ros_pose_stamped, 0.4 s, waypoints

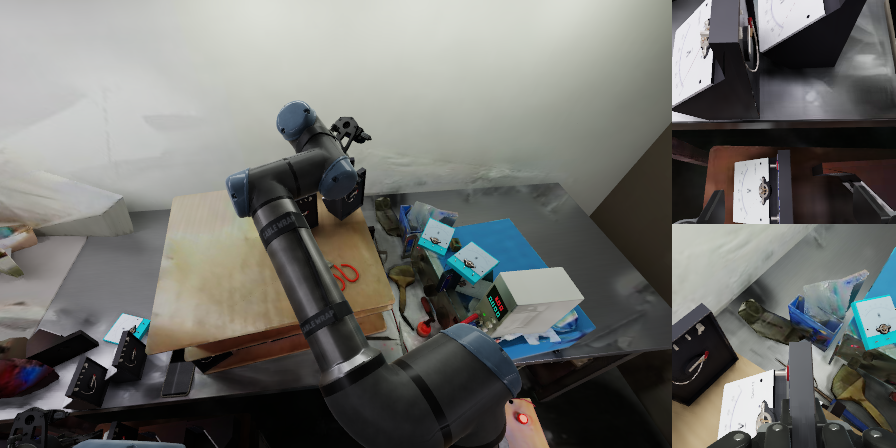R 796 -110 451, 37 -43 -82, -77 -64 -1, 16. L 342 614 75, 42 1 -91, 0 -100 -1, 88. Camera 144 5 1002, 67 -7 -74, -11 -99 0
right_pose: {position: {x: 0.7963, y: -0.1103, z: 0.4513}, orientation: {x: 0.864, y: -0.405, z: 0.272, w: 0.124}}
right_gripper: {position: 0.0161}
left_pose: {position: {x: 0.3421, y: 0.6144, z: 0.0749}, orientation: {x: -0.976, y: 0.003, z: -0.216, w: 0.004}}
left_gripper: {position: 0.0875}

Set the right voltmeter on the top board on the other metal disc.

right_pose: {position: {x: 0.6856, y: -0.1945, z: 0.4530}, orientation: {x: 0.892, y: -0.338, z: 0.282, w: 0.103}}
right_gripper: {position: 0.0004}
left_pose: {position: {x: 0.3420, y: 0.6143, z: 0.0747}, orientation: {x: -0.976, y: 0.003, z: -0.216, w: 0.005}}
left_gripper: {position: 0.0876}
